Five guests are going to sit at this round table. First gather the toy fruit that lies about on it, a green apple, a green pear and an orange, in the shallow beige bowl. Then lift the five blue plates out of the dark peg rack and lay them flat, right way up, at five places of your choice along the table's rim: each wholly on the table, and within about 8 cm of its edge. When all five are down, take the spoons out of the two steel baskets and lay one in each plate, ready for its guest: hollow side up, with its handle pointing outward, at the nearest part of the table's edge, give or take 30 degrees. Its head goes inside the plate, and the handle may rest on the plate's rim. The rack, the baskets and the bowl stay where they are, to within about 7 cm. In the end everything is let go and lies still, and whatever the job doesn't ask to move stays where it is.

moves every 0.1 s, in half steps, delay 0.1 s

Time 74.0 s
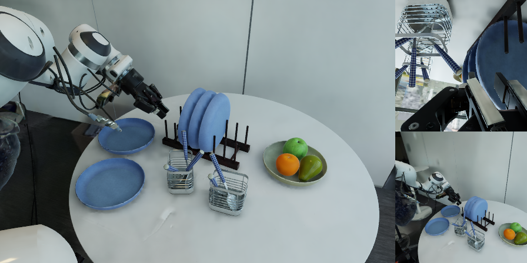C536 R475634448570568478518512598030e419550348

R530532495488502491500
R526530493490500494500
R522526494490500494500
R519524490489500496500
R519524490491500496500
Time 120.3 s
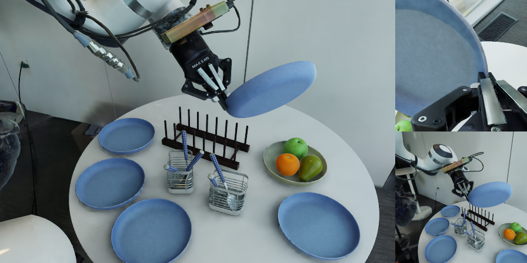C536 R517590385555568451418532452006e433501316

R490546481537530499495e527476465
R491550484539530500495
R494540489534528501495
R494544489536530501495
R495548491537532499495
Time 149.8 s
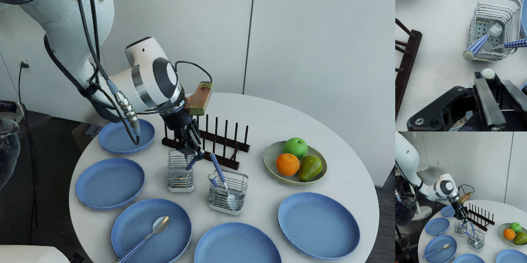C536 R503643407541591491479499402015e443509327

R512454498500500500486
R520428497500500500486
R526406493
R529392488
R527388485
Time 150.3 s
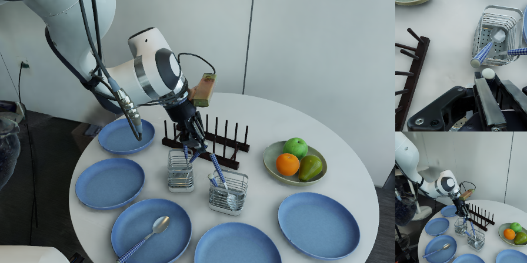C536 R506636409542591492480500402015e444508325

R530378484
R534370484
R555368470500506506490
R573370458501512513490
R580402444504516517490
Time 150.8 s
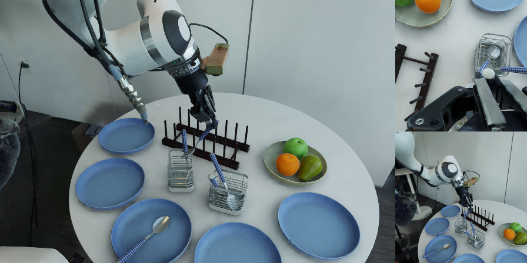C536 R515614409540591492478501402015e448501317

R583430438505516519490
R575456435505516519490
R546476449503510514490
R543488452503510514490
R545496451504512517490
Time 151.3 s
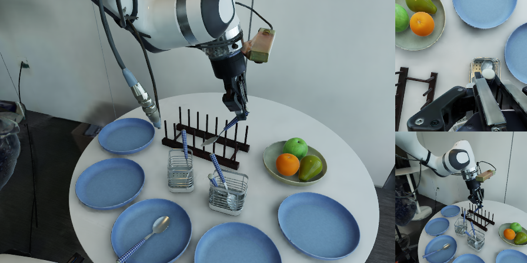C536 R531605401530595493469503405015e454498311

R558500446505514519490
R548498454503510514490
R554506455503510514490
R554516457503512514490
R561524453502514516490
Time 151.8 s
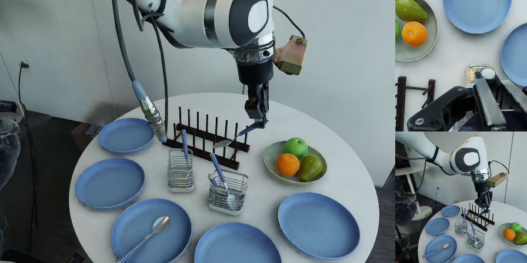C536 R541606394520598496463504407015e458499310

R550520462502510512490e529510507
R553524463502510512490e535514510
R553530465503512514490
R560536462504514517490
R547528469501510513490
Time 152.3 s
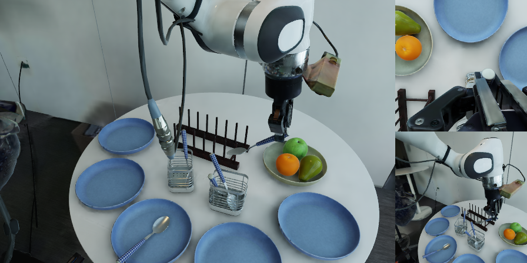C536 R553612386511599499455504411015e464501312

R547532467501510513490
R547536469502510516490
R553542463505512519490
R542532469502510516490
R545536468502510516490
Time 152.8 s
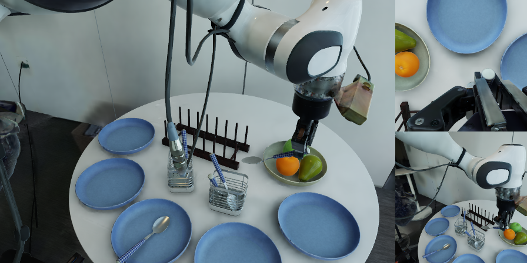C536 R563618379503600502449504414015e471506314

R546538471502510516490
R551546469503512519490
R541536473503510514490
R545540473502510516490
R545542473504510517490
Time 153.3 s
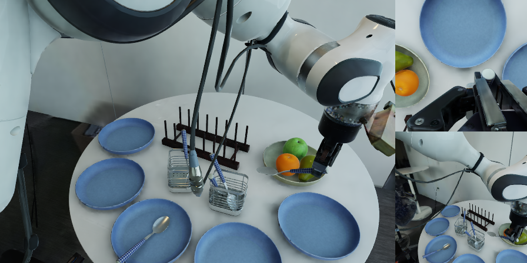C536 R573626373495600506442502418015e480512317

R551548469505512519490
R540538475502508516490
R543542474502510516490
R546546477504510517490
R551552475505512519490
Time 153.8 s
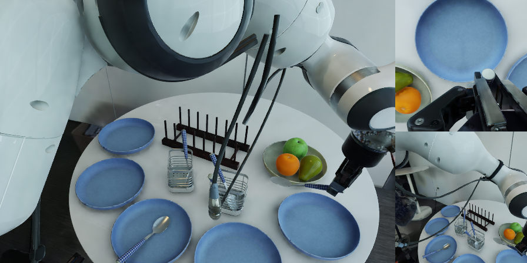C536 R582635367487599510436500423015e490520317

R540540479505508515490
R542546476504508517490
R544550476504510517490
R548556476505512519490
R538544481503508514490
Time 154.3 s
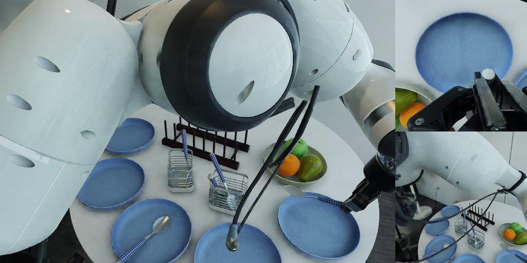C536 R590644361479597516431497428015e501531316

R538552481502508516490
R534558484504508517490
R536564486504510517490
R530554488503508514490
R520552493500506511490
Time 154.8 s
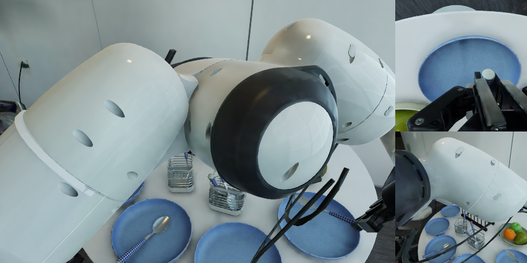C536 R598657356472593523427495432015e511545312

R511546500497504507490
R502538505495502507490
R497532507496502505490
R495526507496504505490
R495520502496504505490
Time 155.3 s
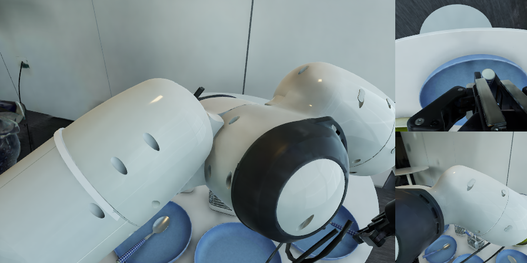C536 R600664356471593524427494432015e515555310

R497516501496504505490
R498516499496504505490
R498516499496504505490
R496514500496504505490
R494510500496504505490
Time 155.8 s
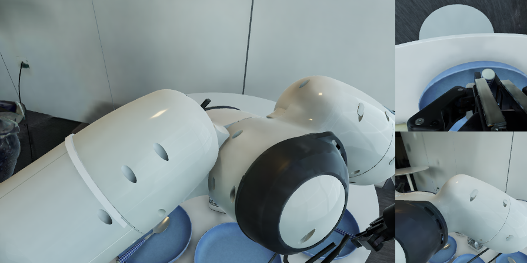C536 R601669356470592524427494432015e516559309

R493504502494504504490
R493498502494504504490
R493496502494504504490
R493496502494504504490
R491496501494504504490
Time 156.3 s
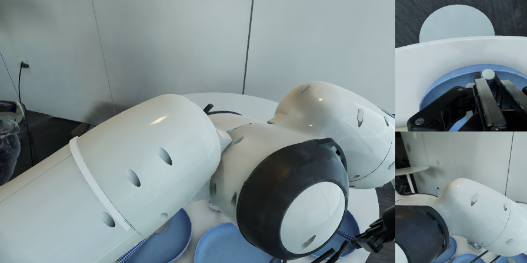C536 R601669356470592524426494433015e516560309

R492498499494502504490
R493500497
R495500496
R498502495
R500502496
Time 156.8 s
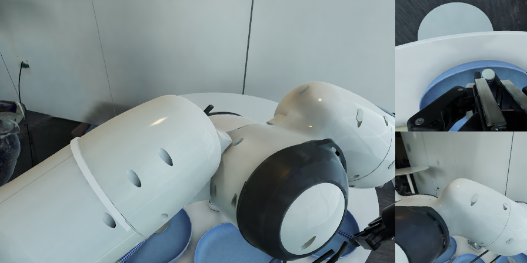C536 R600669356469592524425492434015e516560309

R500500494
R500500496e502494494
R500500496
hold
R503496503
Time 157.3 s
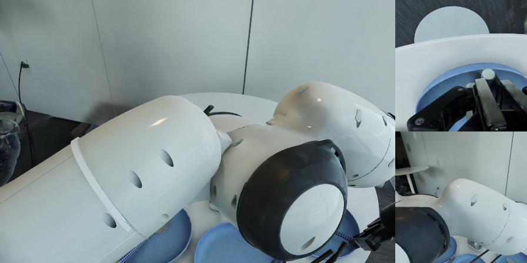C536 R599670356468593520426489433015e516561309

R504496500
R504496500
R504496500
R501496503
R499496504
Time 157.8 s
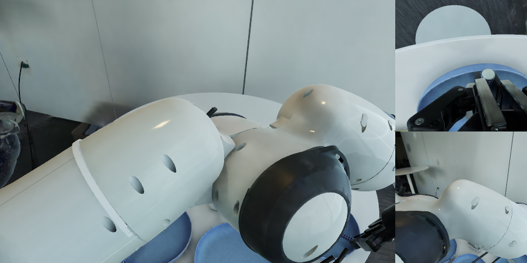C536 R600670355468592522426490434015e516561308

R497496503
hold
hold
R497502497
R497502497
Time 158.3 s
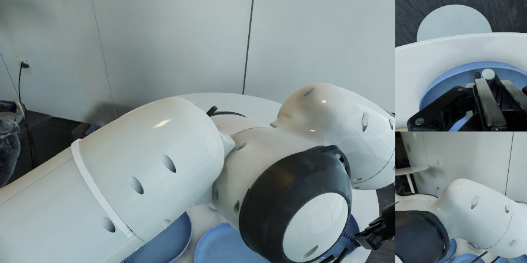C536 R600669356469592522426491434015e516560308

R497502497
R497504497500500500516
R497504497500500500516
R505482493500500500515
R513458490500500500507
R507418492501500503505
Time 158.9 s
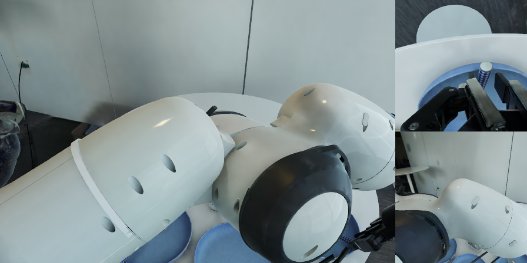C536 R601669356469592522426491434031e516559308

R496388494502498505506
R458380514503496510500
R425386533504496512500
R404414542501496513500
R395438549501496513500
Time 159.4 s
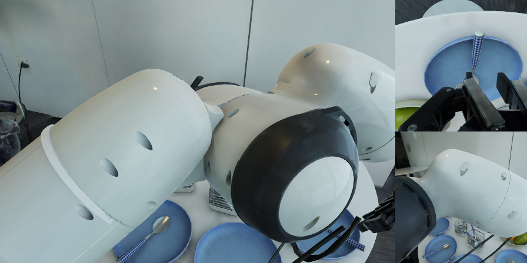C536 R599651358468592524426492433036e514549308

R394452546501496513500
R424472528502498512500
R430474524503500510500
R433472527503500508500
R425468537503500508500
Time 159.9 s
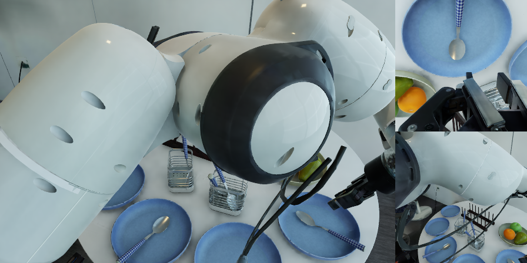C536 R583643367461589523429487430036e507536312

R444474532504502506500
R444474538505502504500
R441474541505502504500
R431474548507502505500
R450478538505504504500e479468494
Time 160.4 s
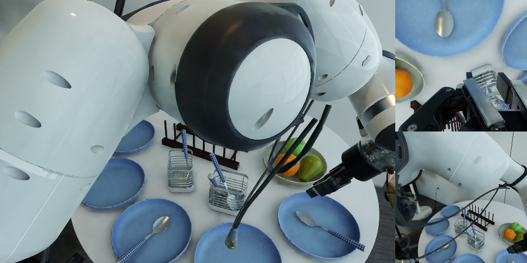C536 R570639373457587522432484429036e501529313

R449478542507504505500e479468494
R445476541507504505500
R438476542507502505500
R457480532505504504500
R452480539505504504500
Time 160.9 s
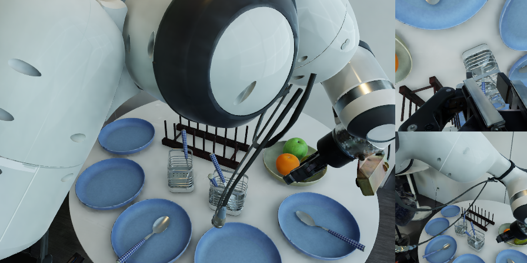C536 R556636381452585523434483427036e496523313

R448480544505504504500
R439480551507504505500
R457484543507506505500
R454486544507506505500
R451486547509506506500
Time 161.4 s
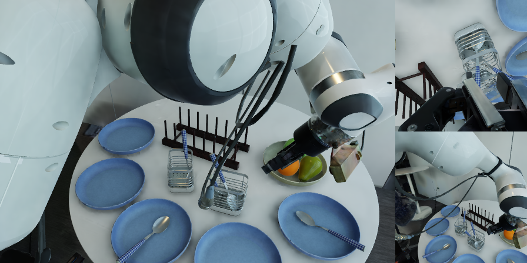C536 R544634388449583522436481426036e492519314

R442486554509506506500
R459488544507506505500
R456492547507506505500
R453496548507506505500
R450500551509506506500
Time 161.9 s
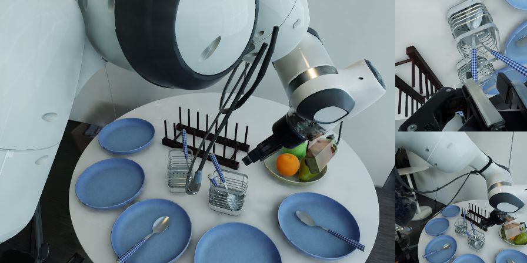C536 R533633394447581523437480425036e488517316

R461500545507506505500
R469506539507506505500
R480508535507508503500
R487510532507508503500
R493510529506508502500
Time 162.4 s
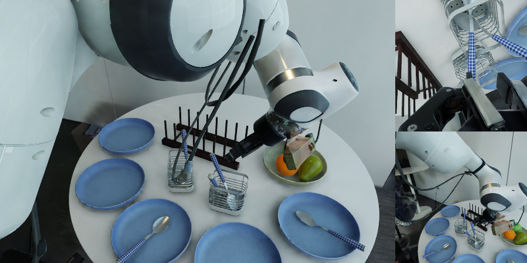C536 R523636399444580523438479424036e486516317

R497508529506508502500
R502506529506508500500
R503506529506508500500
R504506527506506502500
R504506527506506502500
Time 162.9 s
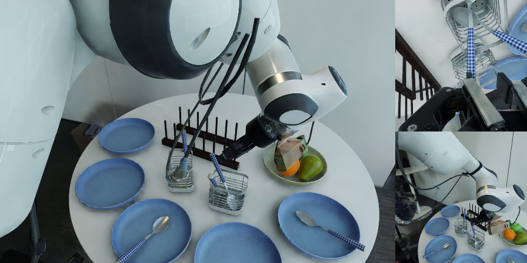C536 R518638401444579523439478424036e485516318

R506506528506506502500
R511506526506508500500
R516504526506508500500
R519502523506508500500
R519500523506508502500
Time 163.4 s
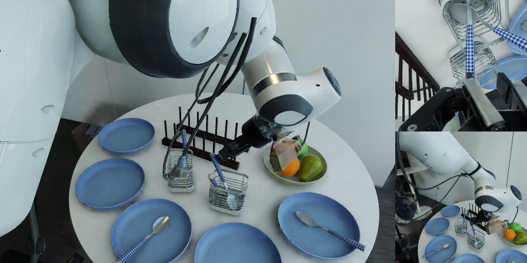C536 R517639402443579523439478424036e485516318

R521500523506508502500
R521500523506508502500
R521502519506506500500
R518504514
R515504510
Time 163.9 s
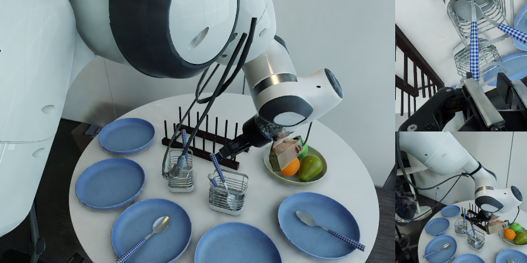C536 R518638403444578527436479426036e485517319

R510504506
R505502504
hold
hold
R496498499
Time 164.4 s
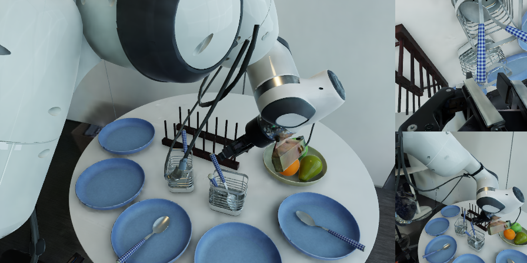C536 R520639405444578528436481426036e486518319

R496496499
R496496499
R497496497
R497498497
R497498497
R497498497
R497498497
R499498497
hold
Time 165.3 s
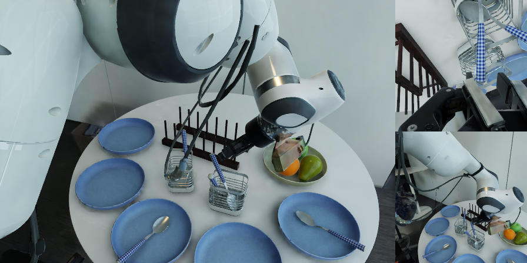C536 R519639405444578528436481425036e486518320

R485514505
R471530512
R463542518
R460552519
R468550515
R478542513
R488528508
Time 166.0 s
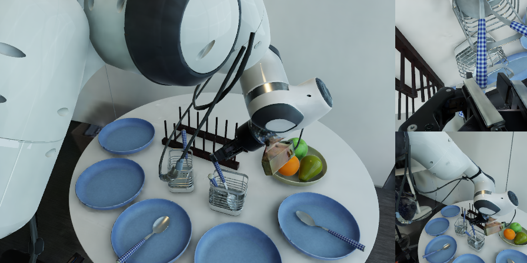C536 R513644407442577527437479425036e486520322

R496518505
R499512504
R499512504
R497510501
R496508500
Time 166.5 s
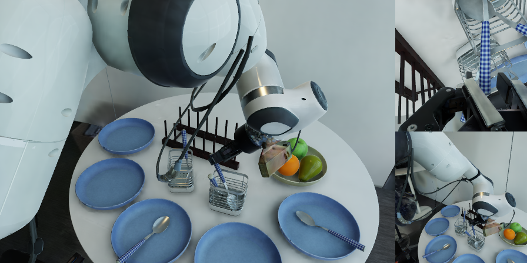C536 R513647408443578528436480425036e485521323

R496504499500500500464
R498500499500498500464
R500498500500498500468
R500498500500500500478
R500474511500500500486
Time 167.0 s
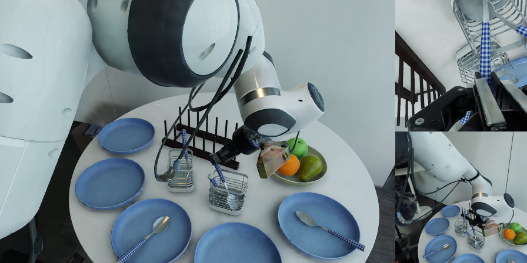C536 R512648408444578527437480425014e485520323

R499452519500500500486
R499424530500500500486
R496404537
R496392537
R495390535
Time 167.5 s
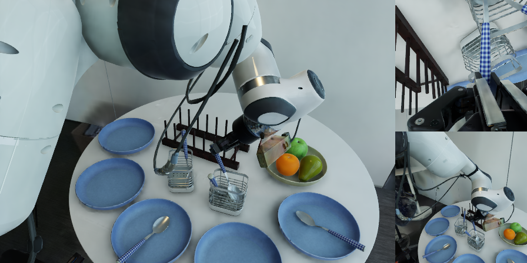C536 R512640412445578529436483425014e483518322

R491380533495498502490
R489370534493496502490
R467388524491488496490
R444410510491482490490
R425434498490478487490
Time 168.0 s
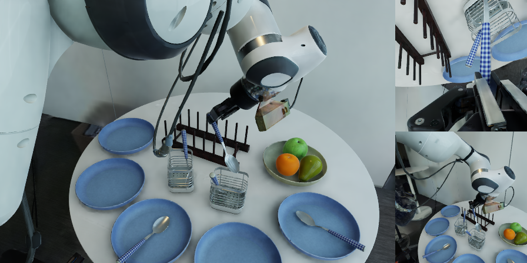C536 R509619421444577530438485423014e479513319

R440460489489484489490
R432478475489482489490
R428488465491482486490
R419494461491478484490
R433494467493482484490
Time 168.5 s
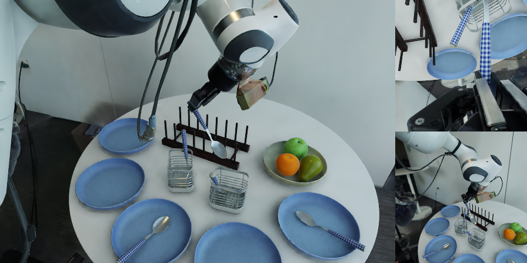C536 R493612422446581521448487415014e471507317

R432498466496482483490
R430504464497480481490
R423508461497476480490
R439506465498480482490
R436508466498480482490
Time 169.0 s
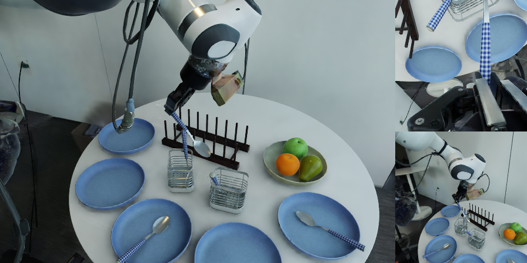C536 R479613420450585515457490410014e465503315

R437512464499478480490
R429518463500476478490
R444514467498480482490
R442516468498478482490
R442518468499478480490
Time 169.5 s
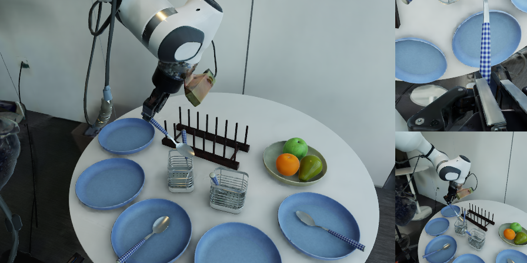C536 R465617417455589509469494405014e459500313

R435522468500476478490
R446518472500480483490
R445520472500480483490
R445522472501478481490
R438528471500476478490
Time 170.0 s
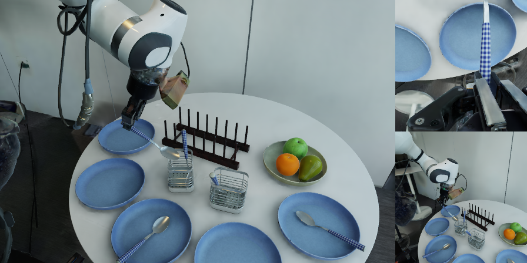C536 R451623414462592504481497402014e454499312

R451522476501480481490
R449524478501480481490
R448528479499482480490
R442534479499480480490
R453526483498484482490
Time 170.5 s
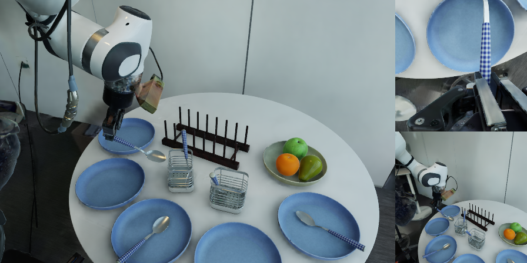C536 R438629410470595500496499400014e450499313

R449534486500484483490
R451542489501482481490
R444552489499480480490
R454546492498486482490
R453550494500486483490
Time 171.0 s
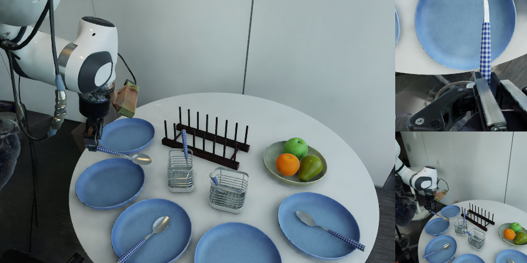C536 R426636406479598497510499400014e445500314

R454556497500484483490
R448562495501480481490
R460552499500484485490
R461560500500484485490
R464566503502484484490
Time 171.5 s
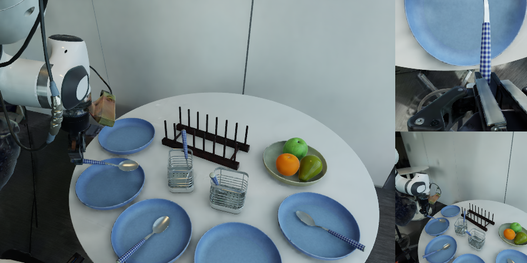C536 R416646403487599495523498403014e441503320

R467572506503484482490
R473564509502486484490
R484562513501492487490
R495554519501498492490
R503548525500500494490
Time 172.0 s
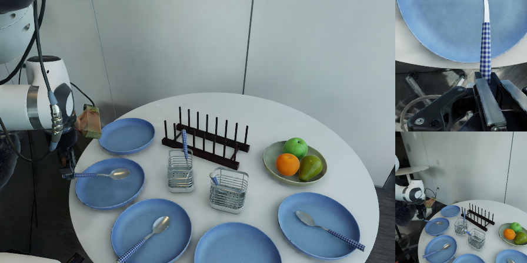C536 R408658400494600495533497406014e436509326

R507544526500502494490
R507538526500502494490
R506532524502502494490
R502528522502502494490
R503526520502500494490
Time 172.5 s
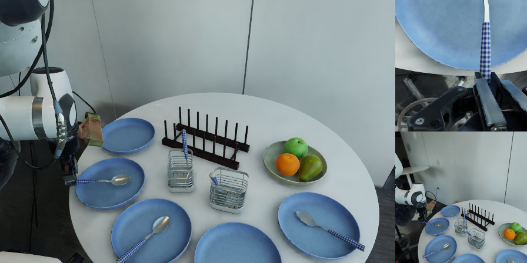C536 R408664400495600495533497406014e435513330

R503524520500500494490
R503524520500502494490
R505518521502502494490
R505514521502502494490e505516515
R507508520502502494490
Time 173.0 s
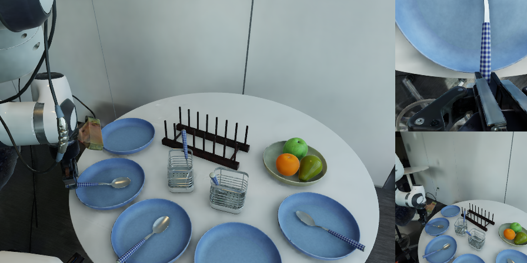C536 R408668400495600495534497406014e435515332

R505506519500502494490
R505504519
R505504519
R505504515
R505504509
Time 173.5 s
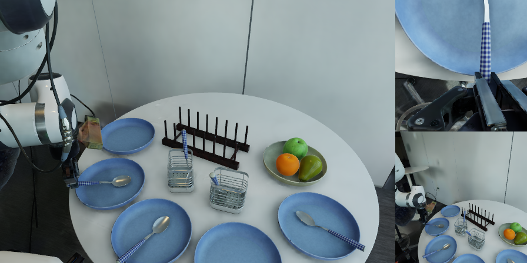C536 R408668402497600496534497406014e435516333

R504502501
hold
R500498496
R498498495
R500498496
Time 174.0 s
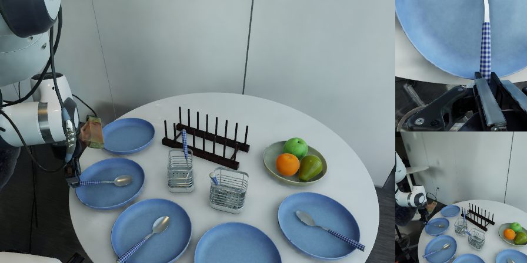C536 R409669403498600495533496406014e435517334

hold
hold
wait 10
R501498498502500501516
R501500498502500501516
R500476500502500501516
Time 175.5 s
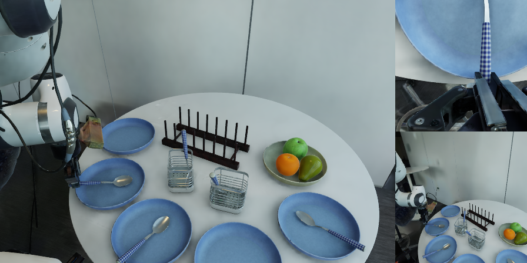C536 R409669403498600495533496406019e435516333

R501452503502500501507
R513418499502494490506
R526394493501488481506
R547394484503480471506
R563402477504476463500
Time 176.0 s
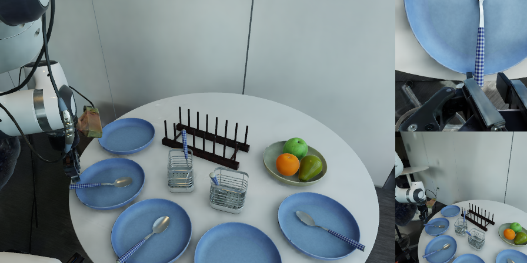C536 R412657404505600496538494408037e435510328

R575424474505474459500
R581440474505474459500
R559462480504482469500
R563468488503482471500
R569470495504478469500
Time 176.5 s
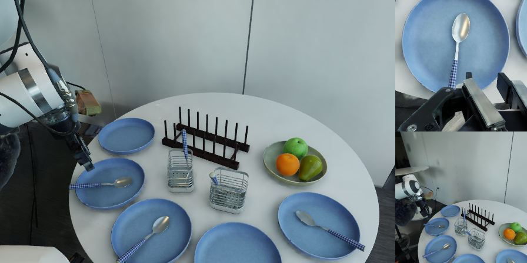C536 R426646401527596501549487414037e434503318

R555476498504482474500
R559476502503482471500
R566474507504480469500
R551478507504482474500
R556480516505482472500
